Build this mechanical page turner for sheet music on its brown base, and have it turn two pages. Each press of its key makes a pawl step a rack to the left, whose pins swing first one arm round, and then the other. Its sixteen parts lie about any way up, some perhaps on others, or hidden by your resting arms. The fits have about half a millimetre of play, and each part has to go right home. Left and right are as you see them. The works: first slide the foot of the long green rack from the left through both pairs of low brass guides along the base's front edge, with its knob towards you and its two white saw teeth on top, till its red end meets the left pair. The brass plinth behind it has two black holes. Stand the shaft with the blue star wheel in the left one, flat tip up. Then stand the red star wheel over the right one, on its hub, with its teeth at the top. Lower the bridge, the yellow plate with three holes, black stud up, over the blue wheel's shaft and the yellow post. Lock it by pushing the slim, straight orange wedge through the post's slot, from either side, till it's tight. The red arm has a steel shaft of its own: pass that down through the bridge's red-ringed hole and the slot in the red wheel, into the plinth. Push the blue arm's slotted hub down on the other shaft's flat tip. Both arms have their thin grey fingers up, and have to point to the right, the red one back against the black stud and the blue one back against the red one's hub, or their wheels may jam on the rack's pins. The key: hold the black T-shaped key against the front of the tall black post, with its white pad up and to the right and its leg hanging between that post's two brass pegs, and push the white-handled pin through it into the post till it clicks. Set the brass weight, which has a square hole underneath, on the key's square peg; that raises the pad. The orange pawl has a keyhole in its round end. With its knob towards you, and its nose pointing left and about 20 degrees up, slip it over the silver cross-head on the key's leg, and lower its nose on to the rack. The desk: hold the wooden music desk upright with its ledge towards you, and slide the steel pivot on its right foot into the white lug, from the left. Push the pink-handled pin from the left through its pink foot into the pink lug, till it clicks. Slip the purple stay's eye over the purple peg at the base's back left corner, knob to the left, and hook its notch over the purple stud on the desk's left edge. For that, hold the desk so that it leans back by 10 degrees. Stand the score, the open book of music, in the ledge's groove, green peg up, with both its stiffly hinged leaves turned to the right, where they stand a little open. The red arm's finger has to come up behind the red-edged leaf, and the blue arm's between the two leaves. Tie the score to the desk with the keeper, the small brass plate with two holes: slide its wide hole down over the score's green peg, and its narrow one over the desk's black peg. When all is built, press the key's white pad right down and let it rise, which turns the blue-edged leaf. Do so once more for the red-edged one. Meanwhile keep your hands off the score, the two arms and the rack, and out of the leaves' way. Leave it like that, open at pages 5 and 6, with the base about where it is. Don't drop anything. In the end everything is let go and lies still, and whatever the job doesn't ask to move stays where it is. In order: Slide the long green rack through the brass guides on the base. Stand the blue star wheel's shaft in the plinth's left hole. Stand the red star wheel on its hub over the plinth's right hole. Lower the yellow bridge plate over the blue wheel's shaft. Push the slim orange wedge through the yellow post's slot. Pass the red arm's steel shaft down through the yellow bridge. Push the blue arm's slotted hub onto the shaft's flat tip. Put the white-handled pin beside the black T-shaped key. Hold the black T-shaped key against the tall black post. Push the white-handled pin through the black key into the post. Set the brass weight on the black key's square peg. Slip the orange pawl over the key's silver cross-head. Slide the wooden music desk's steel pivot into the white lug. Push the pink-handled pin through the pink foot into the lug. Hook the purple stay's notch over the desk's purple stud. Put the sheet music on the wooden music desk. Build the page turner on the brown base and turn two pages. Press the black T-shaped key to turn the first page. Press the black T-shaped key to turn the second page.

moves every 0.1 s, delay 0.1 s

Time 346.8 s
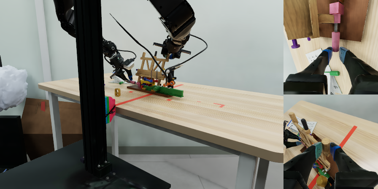C515 R531518491489548587597523500015e525483393 L487553514552583520440552439015e424478478

L511499488
L512499487
L513499486498501498490
L511498487
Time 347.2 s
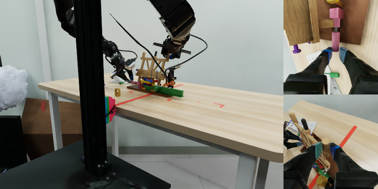C515 R531518491489548587597523499015e525483393 L489553512552583520440552439015e424478478

L509499490
L509499490
L509499489
L509499490
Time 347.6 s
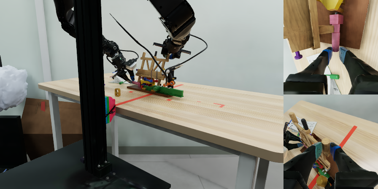C515 R531518491489548587597523499015e525483393 L490552512551583520440552439015e424479478

L509499489497501498490
L509499489497501498490
L509499490498501498490
L509499490498501498490
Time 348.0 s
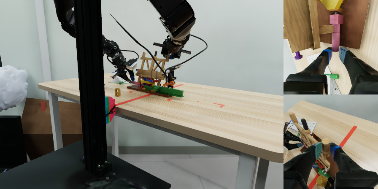C515 R531518491489548587597523499015e525483393 L490552511551584521440551438015e425479478

L509499489497501498490
L508500490497502497490
L509499490497502497490
L508499490497502497490
